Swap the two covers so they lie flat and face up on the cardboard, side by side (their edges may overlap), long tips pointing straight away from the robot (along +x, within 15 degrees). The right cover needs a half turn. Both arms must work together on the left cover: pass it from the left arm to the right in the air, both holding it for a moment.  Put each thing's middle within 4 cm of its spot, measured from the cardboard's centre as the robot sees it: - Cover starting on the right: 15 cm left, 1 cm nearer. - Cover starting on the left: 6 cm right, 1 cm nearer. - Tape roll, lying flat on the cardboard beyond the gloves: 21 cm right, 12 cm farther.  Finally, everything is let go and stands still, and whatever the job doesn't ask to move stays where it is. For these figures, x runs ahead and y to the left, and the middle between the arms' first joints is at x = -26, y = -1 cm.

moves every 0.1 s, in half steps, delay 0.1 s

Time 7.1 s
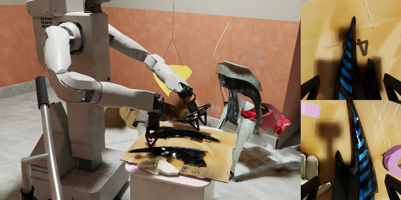C520 R500681584487599499505501600089e418593533 L573679627543583466440498420089e503616742

R501546502 L498554488e498506477
R499536504 L499542492e501502480
R501530504 L504530494
R502522506 L507514491
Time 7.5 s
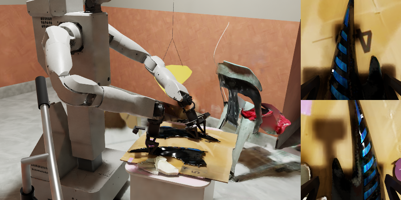C520 R499689584486599499505502600089e419596535 L572690626542584466440498420089e502617739

R500518506 L507512491
R500514506 L502514495
R501512504 L501516496
R503506503500502500460 L499512498502500499460
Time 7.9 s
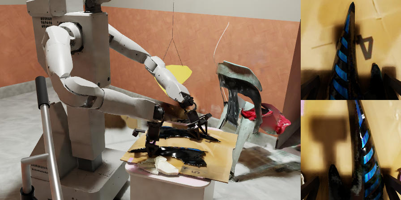C520 R499691584486599499505501600089e419597535 L574690624543583465440498420089e502617737

R503504503500502500460 L496510499502500499460
R502502510504502499460 L490508497501502502460
R502502512504500499460 L490508497499502503460
R502504512504500499460 L490508497499502503460
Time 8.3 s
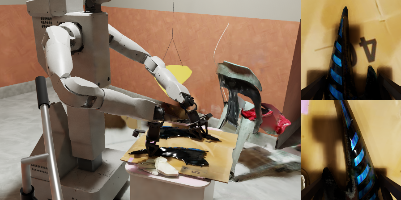C520 R499692583486599498505503600074e419598535 L575690625544583466441499420073e502617736

R502502512502500499460 L490508497501502502460
R502496512 L490500497
R502490512 L492492496
R502476510 L493480498
R501464508 L495466498
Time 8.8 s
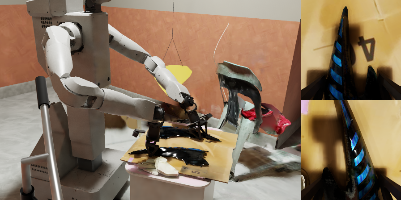C520 R499691584485599498505503600074e419597535 L573690624543584466440498420073e502617737

R505444507 L504444499
R511430496 L513430506
R512422493 L519416506
R509420497 L518410504
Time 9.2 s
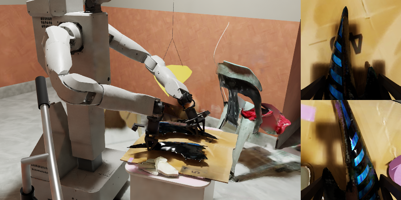C520 R498681585485599499505502600074e418592533 L571681624541585466439498421073e503615739

R507448502 L514440503
R509476501 L511472502e511482507
R504494501 L510490505
L509494507
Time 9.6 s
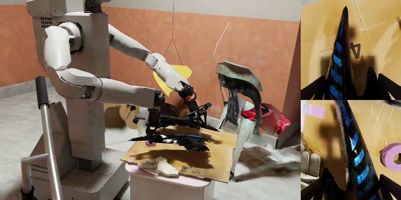C520 R499674585486599499505501600074e418588531 L571675623541584466439498421073e505613740

L513488506
R503496501 L515488505
R504498501 L510492503
R504498501 L504494501
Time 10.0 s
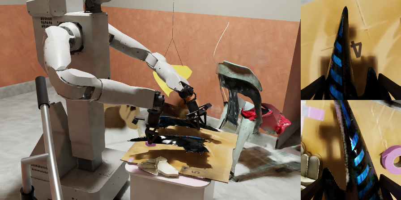C520 R499674585485599499505501600074e418589531 L572674624542584466439498421073e505612740

L503496501
hold
hold
hold
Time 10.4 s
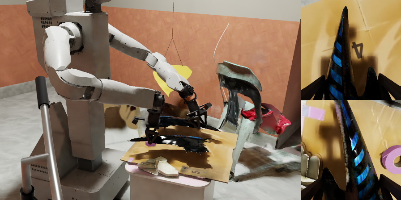C520 R499674585485599499505501600074e418589531 L572674624542584466439498420073e506612741

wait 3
R506492504500510500490 L504490511
R511484507500520500490 L509482524
R517474511502530499490 L519478546
R521470511502536499490 L527478563
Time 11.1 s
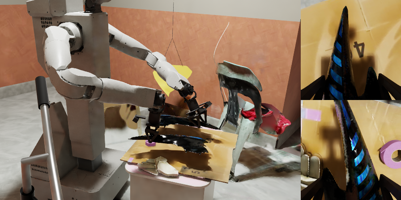C520 R500672586485599501518502598074e419588532 L574671628543584466439498421073e506610745

R526472514500538500490 L527486569
R531474514500536500490e512514510 L525494570e505468554
R532482518500536500490e516520513 L523500568e504468552
R530492523502538499490 L527496567
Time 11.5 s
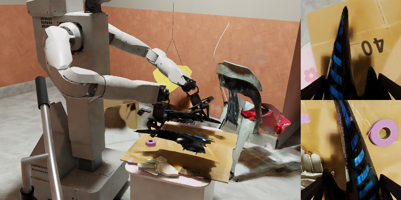C520 R508664588489599505545501590074e422588533 L578670641542584466439499421073e506606754

R521508522501538504490 L527496569
R525504523501538502490 L527498569
R533500520500538500490 L522502566
R535498521502536499490 L523502568
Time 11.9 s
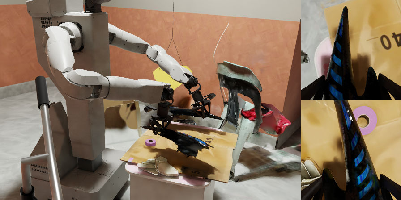C520 R513665592489599508568502574074e426590536 L584669653543584466440498420073e505602763

R534502522503538501490 L523502568
R532504523501538502490 L523502568
R532506523501538502490 L525500570
R532506523500536500490 L525500570e495472538
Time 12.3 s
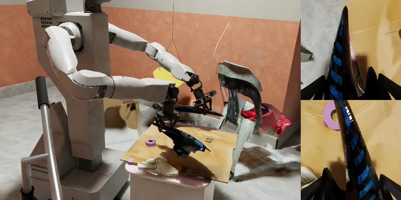C520 R521664596492599511585502552074e431592539 L587669665542584465439498421073e503598770

R532504523502536499490 L526500571e494472536
R532504523502538499490 L530496572
R534504522503538501490 L530496570
R532506523503538501490 L527500569
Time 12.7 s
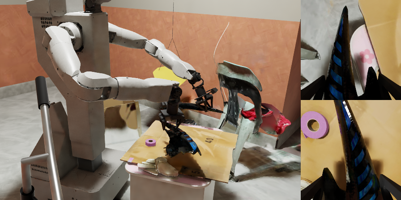C520 R528665600495599513597502523074e435595543 L593668679542584465439498421073e502594778

R534504524502538499490 L525502570
R532504523502538499490 L525502570
R532506523504536501490 L517500547
R532506523506536500490 L508502521
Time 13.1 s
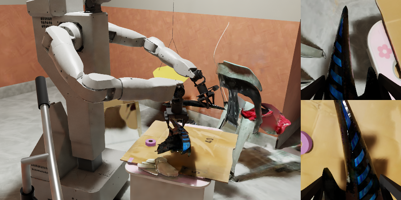C520 R534664604499599515600501499074e438598547 L597669690543584466440499420073e500592781

R532506523506538500490
R529508521504538501490 L495502491
R529510521507536502490 L495502493
R530508523509536501490 L496502495e506488500
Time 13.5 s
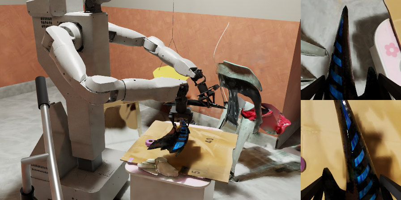C520 R541664607505598518596501472074e441602551 L597668691543584467440499420073e500591782

R530508523509538501490 L499502496e508486499
R528510524509538501490 L503494497
R529510526510536503490 L504494499
R527512526510536503490
